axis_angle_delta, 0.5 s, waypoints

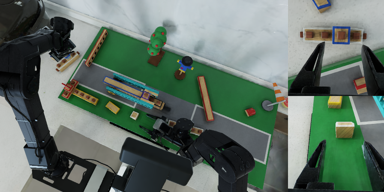R 264 42 55, 15 94 -31, 99 -17 -1, 53. L 429 519 102, 21 50 -84, 93 -38 1, 49. Camera 179 19 740, 27 10 -96, 35 -94 0

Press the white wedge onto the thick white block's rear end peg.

right position: 0.0 0.0 0.0; gripper: 5.4
left position: -1.0 -2.6 -1.6; rotation: 0.93 -0.36 -0.02 18.8; gripper: 4.2
